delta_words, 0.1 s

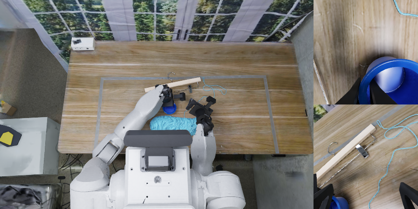R 241 1243 397, -2 63 77, 85 41 -32, 89. L 92 1338 432, 24 97 0, 1 0 -100, 12. Camera 1371, 1 95 30, 100 -1 0

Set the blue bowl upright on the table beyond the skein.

R close 1 L left 1 up 14 away 2 tipaway 0 close 12
